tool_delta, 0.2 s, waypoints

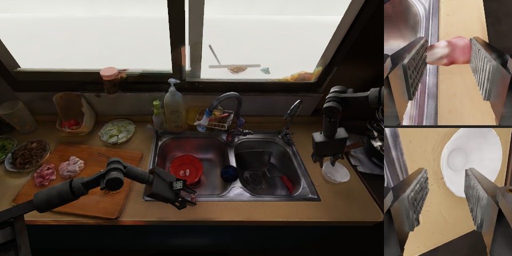R 567 656 415, 43 90 -2, 90 -43 -9, 33. L 4 699 285, 70 71 -1, 0 -1 -100, 36. Base. Camera 938, 0 73 68, 100 -1 0

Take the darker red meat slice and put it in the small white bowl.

R500500500500500500502 L501501502500500501494 B500500500
